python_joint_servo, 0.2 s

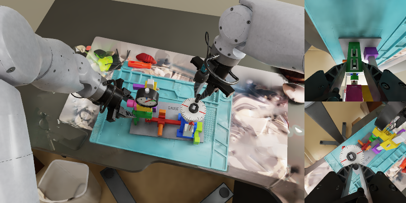R joints 25 -81 -56 -66 62 -23 67, 446 -39 183, -24 25 -94, 69 72 1, 12. L joints -26 -71 92 -88 85 36 36, 416 145 90, 2 -64 -77, 100 3 0, 36. Camera 83 40 790, 47 7 -88, 16 -99 0
right.servo_j([0.440, -1.417, -0.976, -1.146, 1.083, -0.410, 1.161])
right.gripper.move(0.012)
left.servo_j([-0.460, -1.243, 1.603, -1.530, 1.488, 0.631, 0.620])
left.gripper.move(0.036)

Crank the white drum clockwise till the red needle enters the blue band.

right.servo_j([0.454, -1.401, -0.984, -1.175, 1.074, -0.411, 1.151])
right.gripper.move(0.000)
left.gripper.move(0.000)
